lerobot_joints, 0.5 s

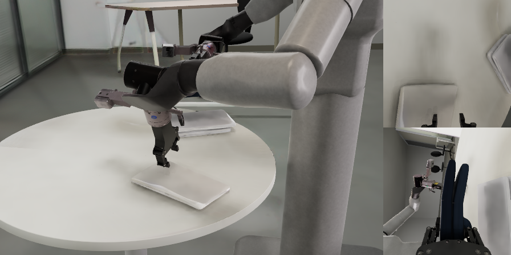R joints 35 58 -66 -59 88 48 74, 385 -228 161, 13 98 -15, 8 -16 -98, 41. L joints -33 47 52 -88 -105 68 21, 367 154 60, -4 -48 -88, -25 -85 47, 45. Camera 136 1137 545, 16 -91 -38, -98 -18 0
{"right_j1.pos": 34.7, "right_j2.pos": 58.1, "right_j3.pos": -66.5, "right_j4.pos": -58.6, "right_j5.pos": 88.0, "right_j6.pos": 48.4, "right_j7.pos": 74.1, "right_grip.pos": 58, "left_j1.pos": -33.0, "left_j2.pos": 47.1, "left_j3.pos": 52.0, "left_j4.pos": -87.9, "left_j5.pos": -105.1, "left_j6.pos": 68.0, "left_j7.pos": 21.2, "left_grip.pos": 63}

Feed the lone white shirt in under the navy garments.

{"right_j1.pos": 34.7, "right_j2.pos": 58.1, "right_j3.pos": -66.5, "right_j4.pos": -58.6, "right_j5.pos": 88.1, "right_j6.pos": 48.4, "right_j7.pos": 74.1, "right_grip.pos": 0, "left_j1.pos": -49.0, "left_j2.pos": 51.3, "left_j3.pos": 72.0, "left_j4.pos": -82.7, "left_j5.pos": -92.3, "left_j6.pos": 68.2, "left_j7.pos": 3.2, "left_grip.pos": 57}
